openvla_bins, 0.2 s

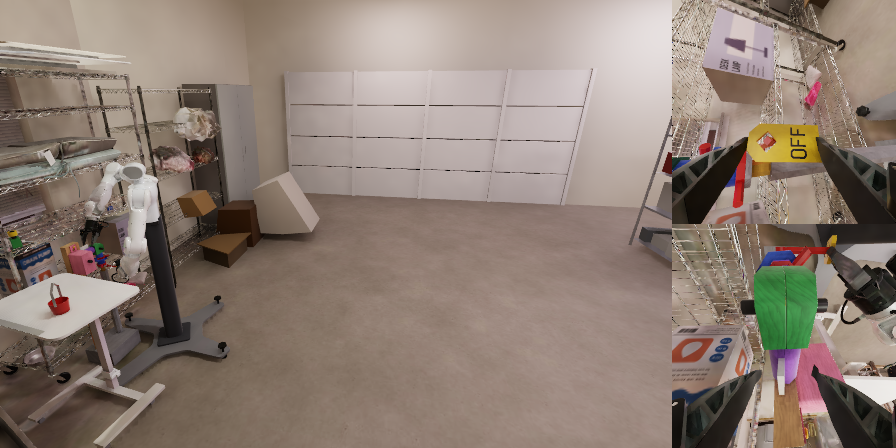R -1661 131 2337, -3 98 -20, 98 -1 -20, 65. L -1533 320 2481, -66 7 75, 34 92 21, 83. Camera 1026, 0 -94 -35

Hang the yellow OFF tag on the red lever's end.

128 128 128 128 128 128 192 126 129 128 128 128 128 121
